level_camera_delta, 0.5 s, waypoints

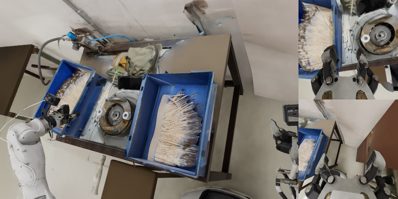R 100 564 120, 8 55 83, 100 -1 -8, 120. L -786 699 297, 19 79 59, 89 11 -44, 58. Camera 881, -43 83 35, 89 46 0

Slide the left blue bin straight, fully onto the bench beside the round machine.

L417515482497502505501
